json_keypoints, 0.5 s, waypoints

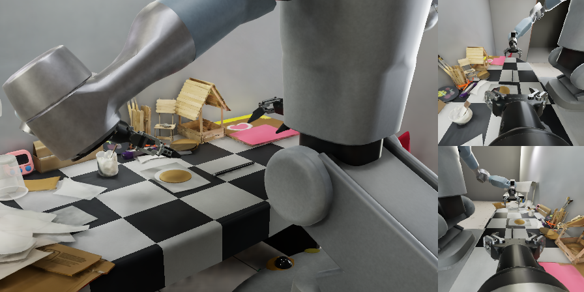R 330 -123 95, 1 92 -39, 100 0 1, 103. L 331 168 102, -1 -87 -50, -100 1 0, 103. Camera -520 735 484, 72 -61 -34, -64 -77 1
{"right": {"points": [329.6, -233.6, 141.4, 268.8, -122.9, 94.1, 392.0, -123.3, 95.2]}, "left": {"points": [331.5, 271.8, 162.3, 269.1, 168.4, 102.5, 392.0, 167.5, 101.9]}}

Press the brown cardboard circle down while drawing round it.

{"done": true}
